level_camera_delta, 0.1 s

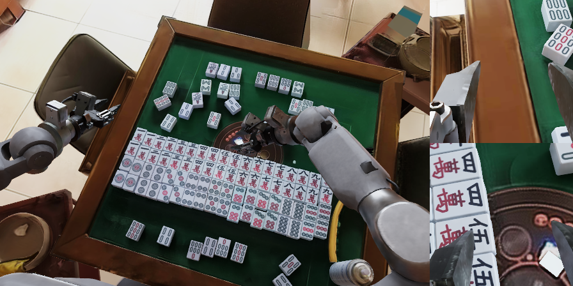R 66 932 408, -59 78 21, 33 0 94, 51. L -313 861 500, 35 57 74, 91 0 -42, 44. Camera 992, 0 92 39, 100 0 0

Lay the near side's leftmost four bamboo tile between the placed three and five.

R458501445499463500501 L500500500500500500501
